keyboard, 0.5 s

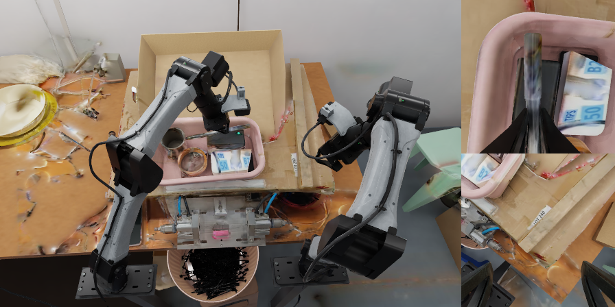R 252 577 419, -28 88 37, 73 -5 68, 89. L -16 652 548, 36 93 8, 19 1 -98, 13. Camera 910, 0 82 57, 100 0 0

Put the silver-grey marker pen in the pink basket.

L> x5
